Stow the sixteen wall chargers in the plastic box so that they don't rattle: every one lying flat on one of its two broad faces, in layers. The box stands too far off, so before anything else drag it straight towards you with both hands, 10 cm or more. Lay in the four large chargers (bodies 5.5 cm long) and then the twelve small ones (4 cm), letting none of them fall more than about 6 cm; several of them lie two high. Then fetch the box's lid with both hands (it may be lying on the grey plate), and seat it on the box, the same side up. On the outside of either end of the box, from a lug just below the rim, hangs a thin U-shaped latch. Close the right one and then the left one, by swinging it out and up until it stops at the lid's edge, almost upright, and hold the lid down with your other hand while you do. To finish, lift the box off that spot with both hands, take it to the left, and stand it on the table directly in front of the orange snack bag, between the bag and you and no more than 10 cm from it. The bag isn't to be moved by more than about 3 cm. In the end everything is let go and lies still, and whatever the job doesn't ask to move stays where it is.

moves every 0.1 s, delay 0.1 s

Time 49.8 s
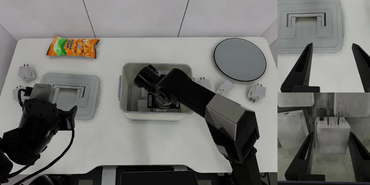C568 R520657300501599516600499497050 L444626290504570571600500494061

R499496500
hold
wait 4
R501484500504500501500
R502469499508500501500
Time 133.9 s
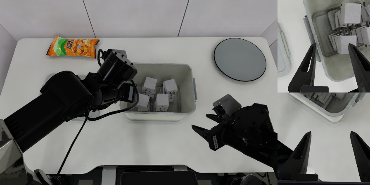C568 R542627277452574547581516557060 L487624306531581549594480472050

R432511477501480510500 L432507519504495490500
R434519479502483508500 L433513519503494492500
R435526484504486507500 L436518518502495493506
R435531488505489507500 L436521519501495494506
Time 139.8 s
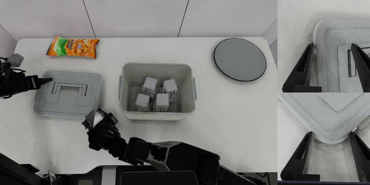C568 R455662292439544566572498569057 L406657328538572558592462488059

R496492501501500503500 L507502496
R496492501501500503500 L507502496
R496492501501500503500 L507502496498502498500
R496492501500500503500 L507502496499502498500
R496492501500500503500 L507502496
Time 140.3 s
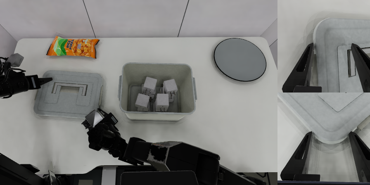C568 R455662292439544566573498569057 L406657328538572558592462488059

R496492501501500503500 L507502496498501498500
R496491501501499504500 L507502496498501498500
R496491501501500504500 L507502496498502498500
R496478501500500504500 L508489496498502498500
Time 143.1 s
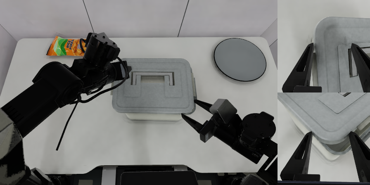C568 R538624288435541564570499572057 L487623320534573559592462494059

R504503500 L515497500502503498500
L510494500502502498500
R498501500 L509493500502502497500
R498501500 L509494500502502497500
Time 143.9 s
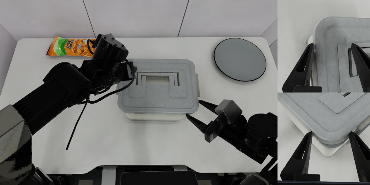C568 R540625288436541565570499571057 L490624321534573559592462493059

R498501500 L507497498
R497501500 L507497498
R497501499 L507497498
R497501499 L506497498
R497500500 L506497498
R497500500 L506497498
R497500499 L506498498
R497500499 L506498498
R497500500 L506498498
R497500500 L506498498
R498504500501498502500 L507500497501501500500
R499508501501497503500 L507502497501500501500
R499509500500497502500 L507503497
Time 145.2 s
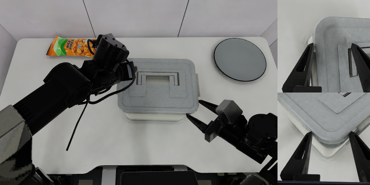C568 R541626288434539565570500571057 L490624321533572560593463494059

R498508500 L507503497
R498508500 L506505498
R498509499 L506507498
R498509499 L504506498
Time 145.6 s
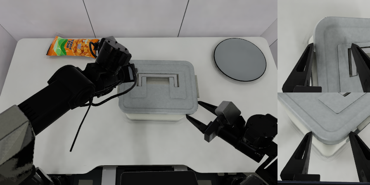C568 R541629288434539564570500572057 L490626321532573560593464494059

R498507499 L503504499
R498506500 L502502499
R499505500 L501502500
R498504499
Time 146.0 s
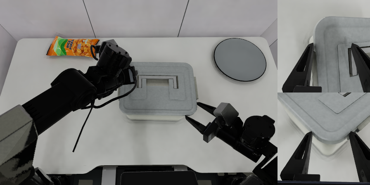C568 R541632288433539564569500572057 L490629321533573561593464494059

R498502499
R498501499
R498501499
R498501499
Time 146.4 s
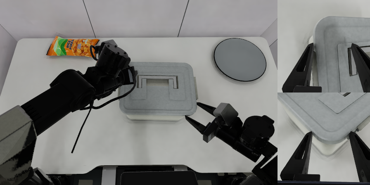C568 R541632288433538564569500572057 L490629321534572561593463493059

R498501499
R498501499
R498501499
R498500499
R498500499
R498500499
R498500499
R498500499
R499500499 L500499500
R500500500
R501500499 L498500501
R503500498 L497500502
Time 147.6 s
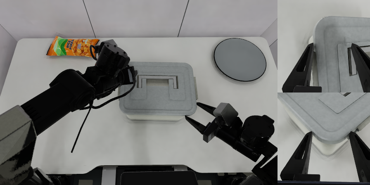C568 R541632288433539563569501573057 L490629321534572560592462493059

R507500495 L494497504
R510500492 L491495506
R519500490 L489488506
R526502489 L488480508501497502500
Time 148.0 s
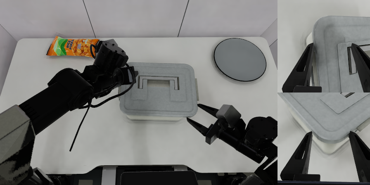C568 R542631286430537561566501575057 L491628320538573558591461490059

R529504498490505505500 L499479503506502502500
R526504507480506512500 L510483497510506503500
R524503517476507516500 L523489486512511505500
R522501521476507518500 L533490481515515506500
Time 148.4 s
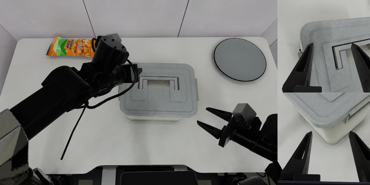C568 R550631285425538554564521574057 L496620318543568559590462477059

R518503520476507518500 L533494481516516506491
R515504519476507518500 L530500483517516506491
R510505519476506518500 L527508484517516507481
R507505520476505519500 L527514484516516507485
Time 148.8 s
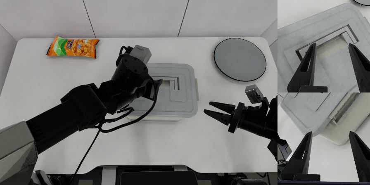C568 R554631291418534545556560557057 L513618309557557559580476445048

R503505521477505519500 L525517485514512507486
R501506521478505519500 L523518487511509506493
R497508522478503519500 L518519491509507506500
R495511522477503520500 L513519496508505506500
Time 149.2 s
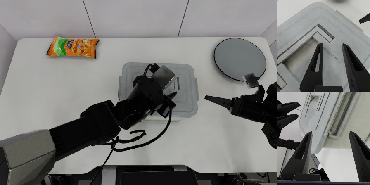C568 R553631300411522539536588531057 L526621301567550555566492426032

R491513521477503520500 L503517502505501505500
R487514518478502520500 L496515507502497504500
R491512509487501511500 L493514510501496503500
R498511502495500502500 L493513510501496502500
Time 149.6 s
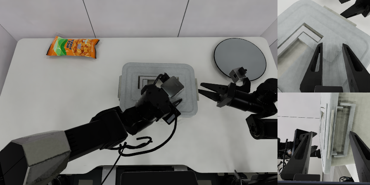C568 R549633308407508536510599503057 L530626298569549553561498421031

R502503500 L492510510501495503500
R502501501 L491507510501495503500
R502501501 L492503510501496502500
R502501501 L492503510501496502500
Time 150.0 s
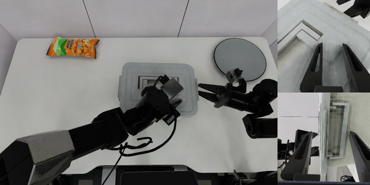C568 R548634308407508535509600501057 L530628298569549552561498421031

L492503510502495502500
L492502510502495502500
L494502507501497502500
L496501505
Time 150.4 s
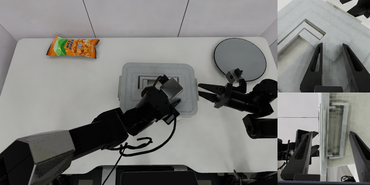C568 R548635308407508535509600500057 L529629299568550554563499422031

L497500504
L499500502
hold
hold
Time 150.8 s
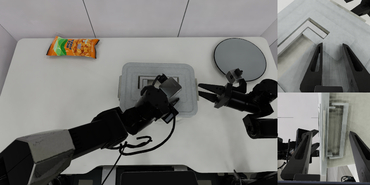C568 R548635308407508535509600500057 L529629300567550555564500423031

hold
R493501501500501501500 L500506500
R485502502 L500512500
R482504499 L499511500
R484504498 L498510499
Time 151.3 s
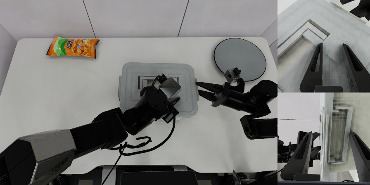C568 R546634309408507538508600501057 L529629300567548556564500423031

R491500498 L498510499
R496497498 L498510499
R498494498 L498510499
R499492499 L498510499
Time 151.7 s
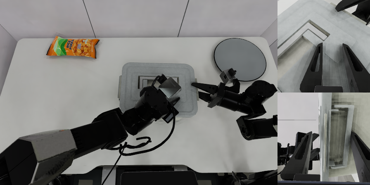C568 R543634308408508538508600499057 L529629300568547556564500423031

R499493500 L498509499
R499495500 L498508499
R499496500 L498508499
R499496500 L498508499
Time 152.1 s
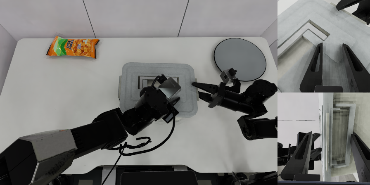C568 R543634308408509537509600498057 L529629300568547557564500423031

R499496500 L498507499
R499496500 L498507499
R499496500 L498507499
R499496500 L498507499
R499496500 L498507499
R499497500 L498507499
R499497500 L498507499
R499497500 L499507499
R499497500 L499507499
R499497500 L498507499
R499497500 L498507499
R499497500 L499507499
R500498500 L499507499
R500498500 L499507499
R500498500 L499507499
R500498500 L499507499
L499507499
L499507499
L499507499
L499507499
L499507499
L499507499
R501497500 L499507499
R503496500 L499507499
R506496499 L499507499
R508496499 L499507499
R509496500 L499508499
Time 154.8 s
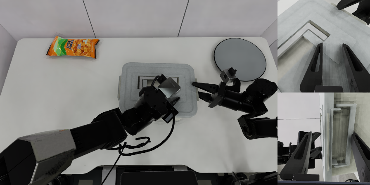C568 R543633308407509536508600497058 L529629300568547556564499423031

R510496501 L499508500
R510496502 L498509500
R511496503 L498509499498500503500
R510496503 L498509499498500503500
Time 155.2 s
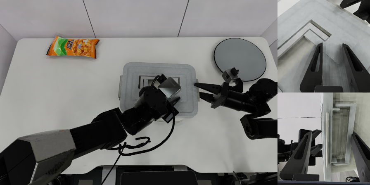C568 R545633307407509535508600497058 L529628300568546556564499423031

R509496503 L498509500
R508496503 L498510499499500503500
R507496502 L499510498499500503500
R506497501 L499511497498500503500
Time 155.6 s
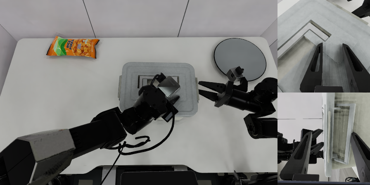C568 R548630308407507536508600500058 L529629301568547557565500424031

R505504500496502500500 L501507497
R506514501492502500500 L501507497
R506513502492502499500 L501507497
R506514502492503499500 L501506498
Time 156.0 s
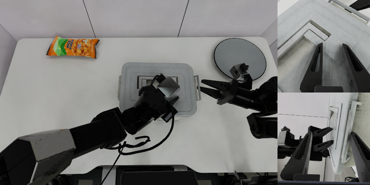C568 R548626307406505535508600506057 L528629301567547557565500424031

R505514502493503500500 L501506498
R504514502493503500500 L501506498
R504515502493503500500 L501506498
R504515502493503500500 L501507498
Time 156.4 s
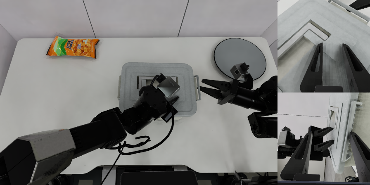C568 R548625307406505535508600506057 L528629301567547557565500424031

R504514502493502500500 L501507498
R502512500494501500500 L501506498
R501509500496501500500 L501506498
R500505500 L501506498
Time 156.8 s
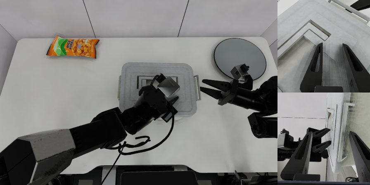C568 R549627308407507537508600502057 L528629301567548557565500424031

R500503500 L501506498
L501506498
L501506498
L501506498
R499500500499500498500 L501506498
R498500500499500496500 L501506498
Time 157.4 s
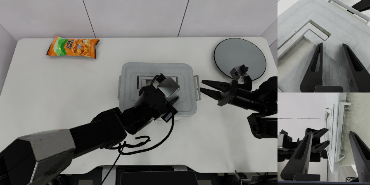C568 R549629308407508537508600499057 L528629301567548557565500424031

R497495500501499495500 L501506498
R497493501502499494500 L501506498
R497494501502500492500 L501506498
R496493501502500491500 L501506498
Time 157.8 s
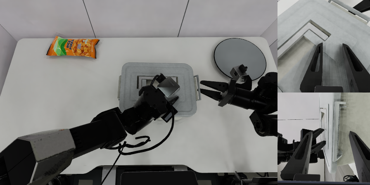C568 R549630308408516537516599498057 L528629301567548557565500424031

R495492500501500491500 L501506498
R495493500501501491500 L501506498
R495493499502501490500 L501506498
R495493499502500490500 L501506498
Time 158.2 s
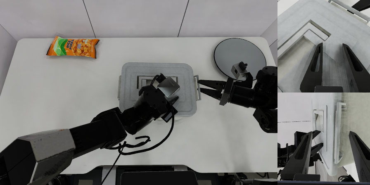C568 R548629308412527539529596498057 L528629301567548557565500424031

R495493500502500490500 L501506498
R495494500501500489500 L501506498
R494493499501500489500 L501506498
R494493499502500489500 L501506498
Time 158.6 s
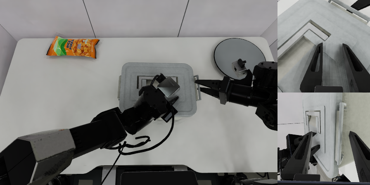C568 R547629308418540541543590497057 L528629301567548557565500424031

R495493499502500489500 L501506498
R495494499502500488500 L501506498
R495492499502499493500 L501506498
R495491498 L501506498
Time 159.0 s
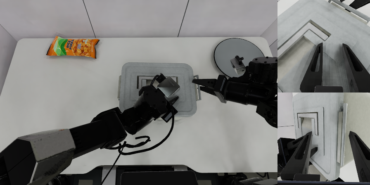C568 R545628308426552543556583497057 L528629301567548557565500424031

R497493498 L501506498
R498494499 L501506498
R498495499 L501506498
R498495499 L501506498
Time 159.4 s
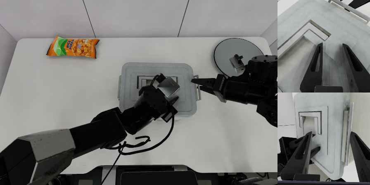C568 R545627308426552542557582498057 L528629301567548557565500424031

R499496499 L501506498
R499496499 L501506498
R499496499 L501506498
R499496499 L501506498
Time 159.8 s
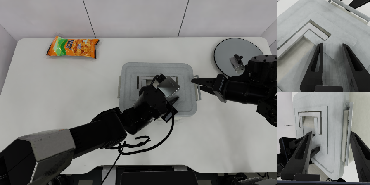C568 R545627308426553542557582497057 L528629301567548557565500424031

R499497500 L501506498
R499497500 L501506498
R499497500 L501506498
R499497500 L501506498
R499497500 L501506498
R499498500 L501506498
R500498500 L501506498
L501506498
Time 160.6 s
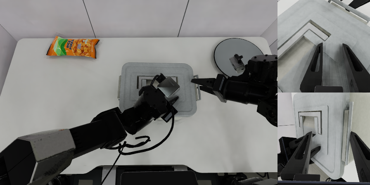C568 R544626308426553542557582497057 L528629301567548557565500424031

L501506498
L501506498
L501506498
R503501500 L501506498
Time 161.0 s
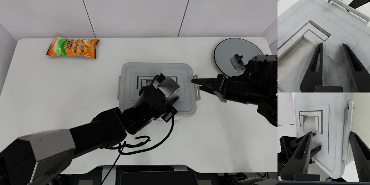C568 R544626308426552542557582498057 L528629301567548557565500424031

R505502500 L501506498
R507503500500500503500 L501506498
R509505500499500506500 L501506498
R510508499498500510500 L501506498
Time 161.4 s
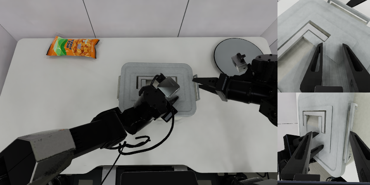C568 R545624308423548542553584502057 L528629301567548557565500424031

R512514499495500513500 L501506497
R514516499494500517500 L502506497
R514516500494500519500 L501506498
R510519500493501510500 L501506498
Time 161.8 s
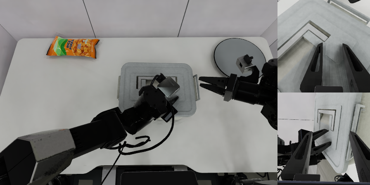C568 R547622308412527539532595506057 L528629301567548557565500424031

R506519500494502502500 L501506498
R503513500495502500500 L501506498
R503512500495502500500 L501505498
R503512499494501499500 L501506498
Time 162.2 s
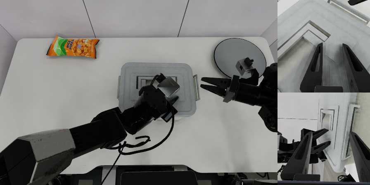C568 R549624308410523538526596505057 L528629301567548557565500424031

R503512499494501499500 L501505498
R502508501497501500500 L501505498
R501504501 L501505498
R501503499 L501505498
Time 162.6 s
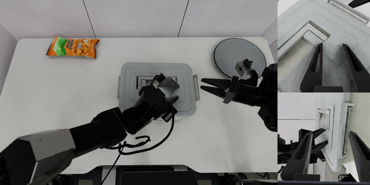C568 R549626308411524538527596502057 L528629301567548557565500424031

R501502499 L501506498
L501506498
L501505498
L501506498
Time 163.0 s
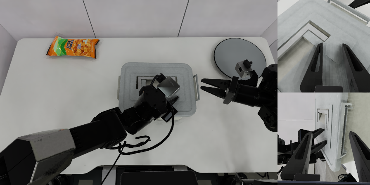C568 R550626308411525538527596501057 L528629301567548557565500424031

R496487499507498492500 L501494498
R492473498514496483500 L501481498
R478459496520493480500 L488475498493500494500
R468458493523492480500 L476470499489500486500
R460470490522490481500 L459460502485497480500
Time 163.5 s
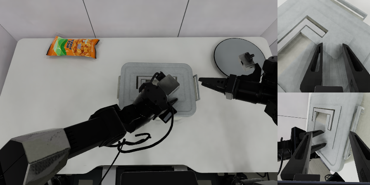C568 R546619307417538540548586518057 L526629299568554550564492423031

R455478489522490481500 L449452504483495476500
R451490489522490481489 L444450505484494475505
R447498488522489481489 L443448506486493474505
R445510489521489482484 L445455507486493475515
